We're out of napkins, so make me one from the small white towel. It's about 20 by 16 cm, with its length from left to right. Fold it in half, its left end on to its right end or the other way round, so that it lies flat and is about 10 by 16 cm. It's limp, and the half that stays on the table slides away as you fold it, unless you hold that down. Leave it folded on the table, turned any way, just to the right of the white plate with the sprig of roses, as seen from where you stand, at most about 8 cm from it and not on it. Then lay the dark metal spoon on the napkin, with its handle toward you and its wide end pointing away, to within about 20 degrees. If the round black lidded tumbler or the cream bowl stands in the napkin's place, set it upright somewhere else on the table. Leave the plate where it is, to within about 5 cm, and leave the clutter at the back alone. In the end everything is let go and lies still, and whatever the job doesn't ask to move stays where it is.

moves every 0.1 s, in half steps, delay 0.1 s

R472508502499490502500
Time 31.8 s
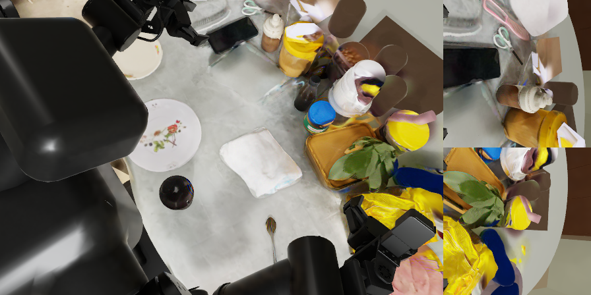C573 R584679272552560561577499436107e485675218 L485712409575560529536501407107e392675328

R440514504496482502500
R427522502493480503500
R452516502496486502500e480494453
R453516500498486503500e481492451
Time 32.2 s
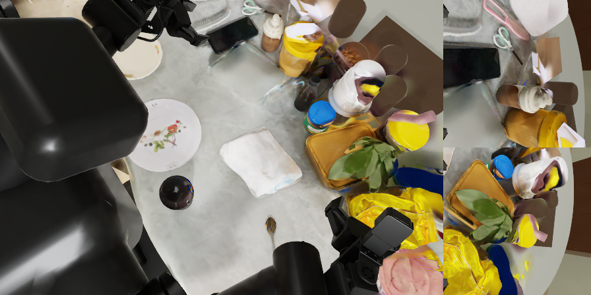C573 R574681273544562565583499445107e480675212 L485712409575560529536501407107e392675328

R438516497495482504500
R426520500495480504500
R452514502496488502500
R450516501497488500500
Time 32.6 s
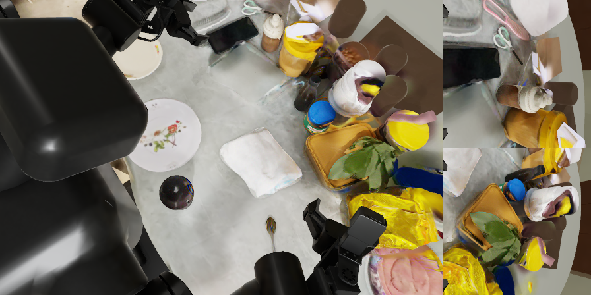C573 R562684273535564568589499455107e474673204 L485712409575560529536501407107e392675328

R437516501497484500500e464482451
R424522502498482503500e460478443
R452514498496490502500
R451516499496490502500
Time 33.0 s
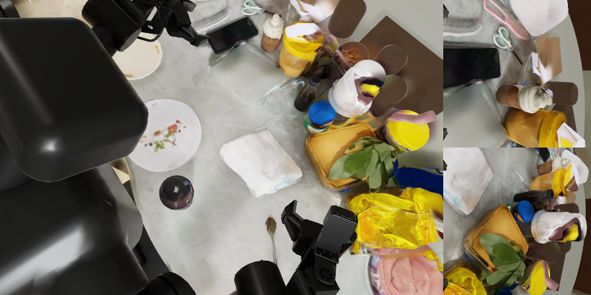C573 R549687274527565571594499465107e467669196 L485712409575560529536501407107e392675328

R439514503498486499500
R426520500499484502500
R448516500499490504500e474476464
R450514501499492502500e475472462
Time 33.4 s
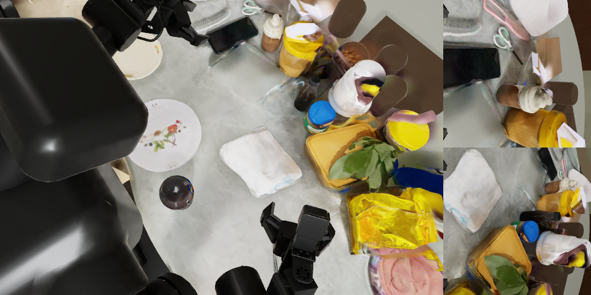C573 R539689275521565573596499473107e460666191 L485712409575560529536501407107e392675328

R438514500498488499500
R420520501500486503500
R448516500500492503500
R448516500500492503500e478468469
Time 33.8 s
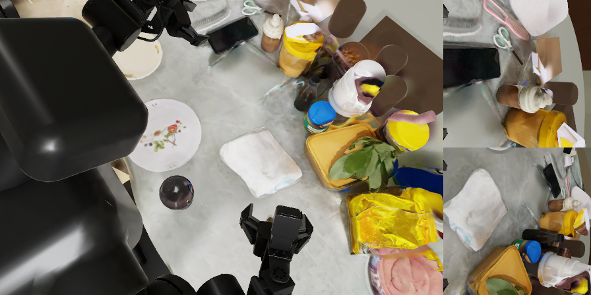C573 R528691275516565574598498481107e453660184 L485712409575560529536501407107e392675328

R437514501500490500500e475458460
R422520498499488502500
R448514500500492503500
R450516498500494503500
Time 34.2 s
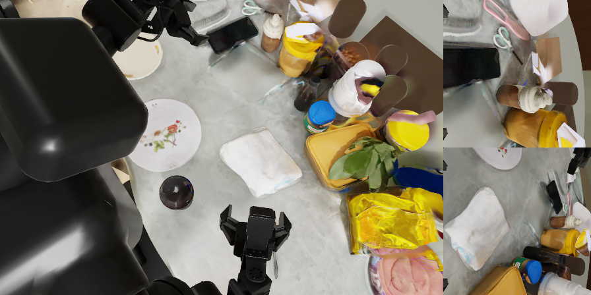C573 R516694276511565576599498487107e447653178 L485712409575560529536501407107e392675328

R437516501502492501500e478458469
R423522501502490504500e480450463
R447516498500492503500
R448518497500494503500
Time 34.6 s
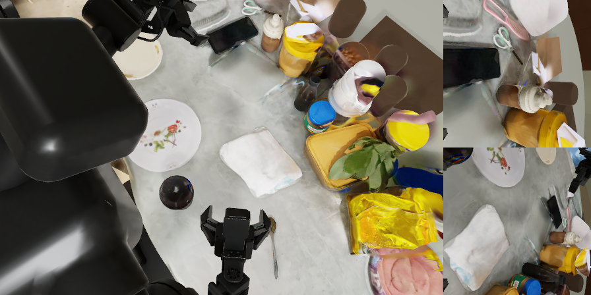C573 R505696276507563577600499493107e443646173 L485712409575560529536501407107e392675328

R437518501502492501500
R422524498502492504500
R450516498
R448518497500496503500e499472482
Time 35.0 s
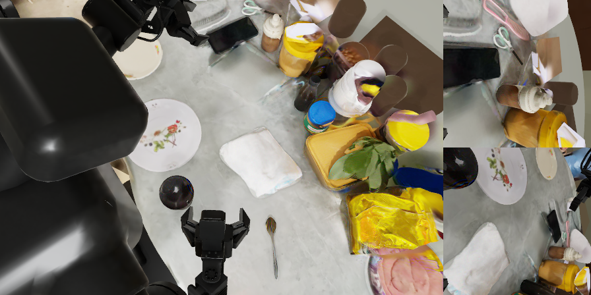C573 R494699277503561579600499497107e439639170 L485712409575560529536501407107e392675328

R437518501503494500500e500468480
R427524499503492502500
R448518497502494504500
R460518498
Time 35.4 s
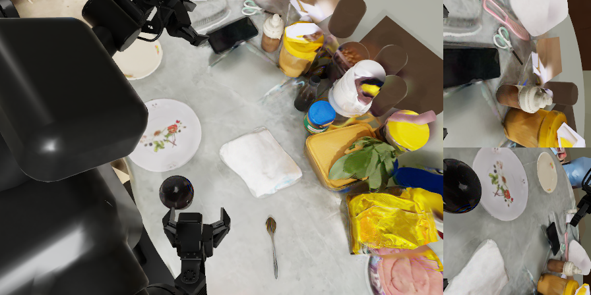C573 R482702277500559581600499501107e438634168 L485712409575560529536501407107e392675328

R466518500502498501500
R466520500
R472518497502498501500
R478512499
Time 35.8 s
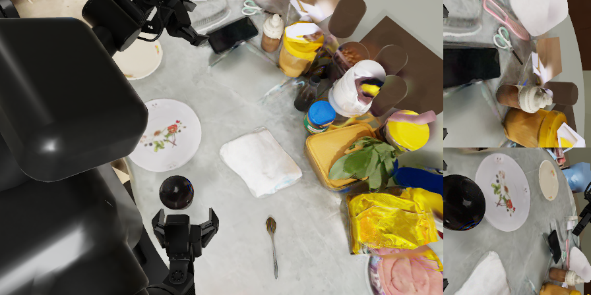C573 R476705277499558581600500502107e438633167 L485712409575560529536501407107e392675328

R482512497
R484508498
R486508499
R487508501500498500500
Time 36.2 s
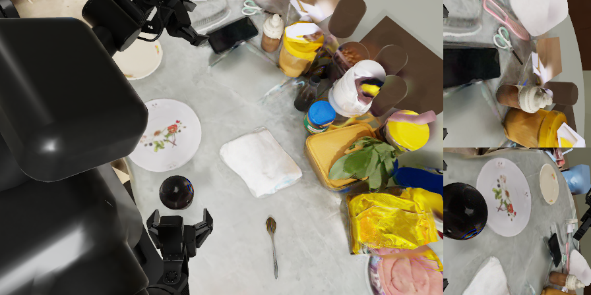C573 R473707277498558582600500503107e437632167 L485712409575560529536501407107e392675328

R487508501
R490506500
R493504500
R496502499
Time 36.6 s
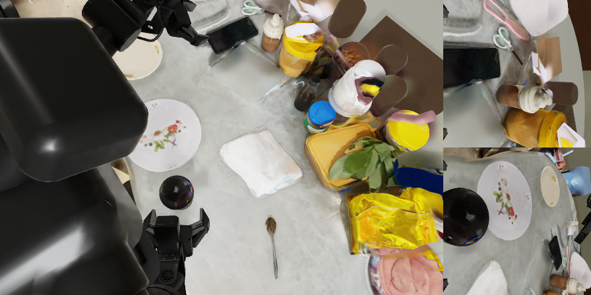C573 R471708277497558582600500503107e437632168 L485712409575560529536501407107e392675328

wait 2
R493526513
R487548525
R489550529
R495530521
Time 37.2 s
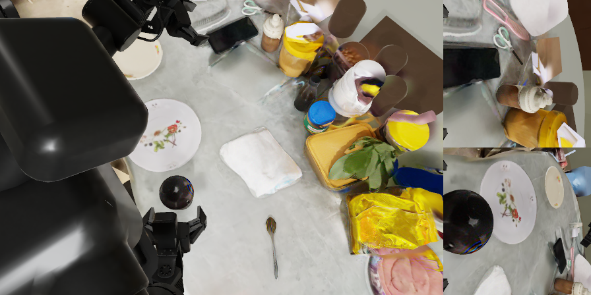C573 R469715280497558581600500504107e437636170 L485712409575560529536501407107e392675328

R498520523
R500518527e516528512
R501516526e519528509
R500512520
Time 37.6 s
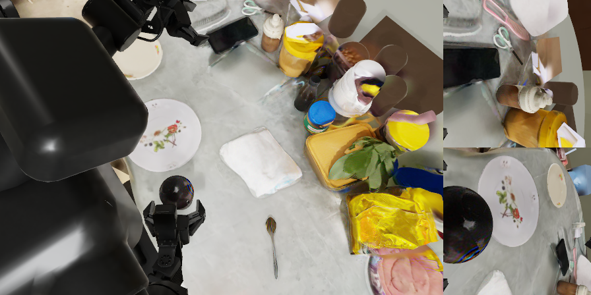C573 R468719285498558582600500503107e439642173 L485712409575560529536501407107e392675328

R500510517
R502506511
R501504508
R501506508e514512501
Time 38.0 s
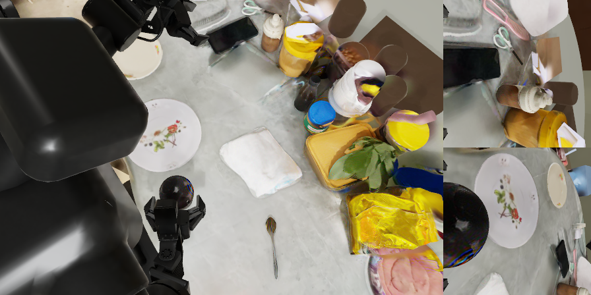C573 R468721287497558582600500504107e440645174 L485712409575560529536501407107e392675328

R502508511e517514500
R499506512
R499506512
R501504506502500501462
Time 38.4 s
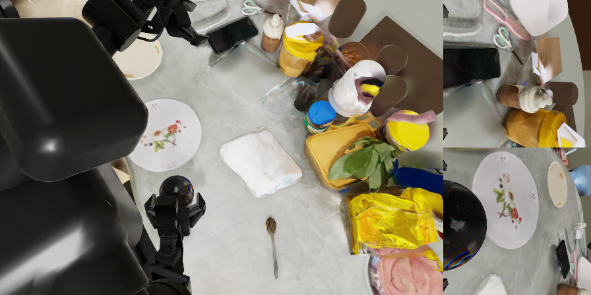C573 R468722289497558582600500504107e442647175 L485712409575560529536501407107e392675328

R503502502502500501462
R503502500500500500471
R503502500498500499481
R503502500500500500481
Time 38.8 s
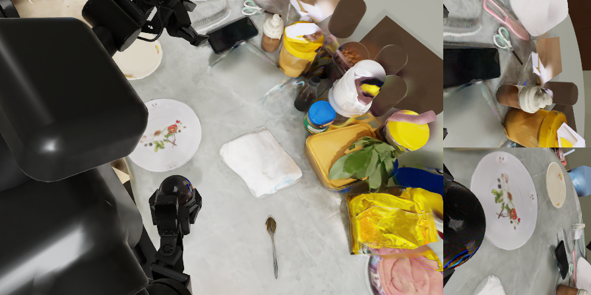C573 R468722290497557582600500504089e442647175 L485712409575560529536501407107e392675328

R503502500500500500481
hold
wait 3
R520480472498512499490
R540458445498524499490
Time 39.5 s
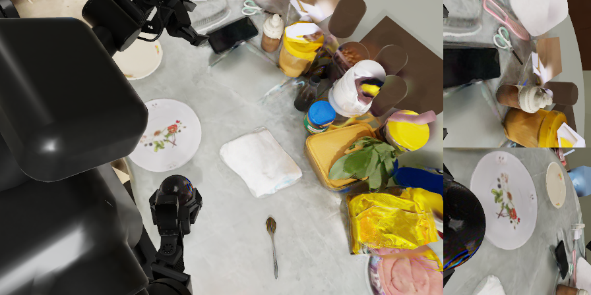C573 R469722289498557582600500502089e442646175 L485712409575560529536501407107e392675328

R540458438502526501490
R538474441502526501490
R532486449500522500490
R534488450502522501490
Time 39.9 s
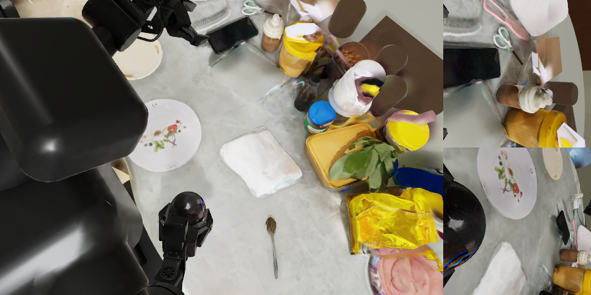C573 R478717277513558580599500484089e437636170 L485712409575560529536501407107e392675328

R539488447502526501490
R534492450500522500490e495468486
R532494449500522500490e501470486
R537496445503524500490
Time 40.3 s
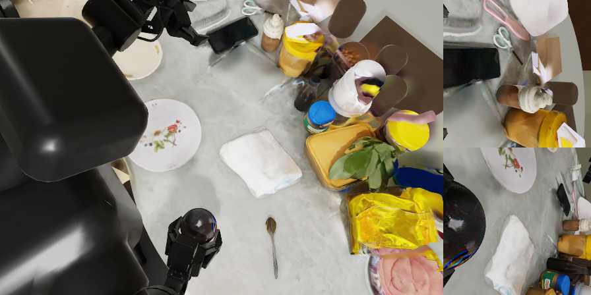C573 R487715265528558577594500465089e434629168 L485712409575560529536501407107e392675328

R534498450502522501490
R535500449500522500490
R539498447501524498490
R534500450500522500490e503484492
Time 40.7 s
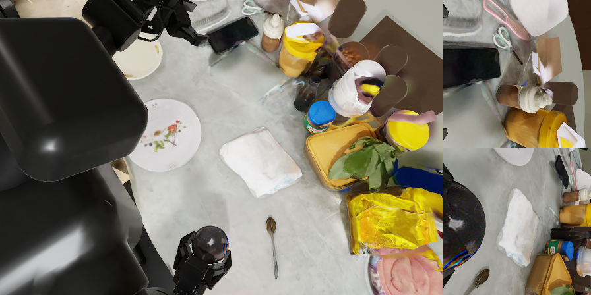C573 R494716255539557572588500452089e432625167 L485712409575560529536501407107e392675328

R536502450500524500490e508488489
R538502448501522498490
R534504453501520498490
R528508461501518498490
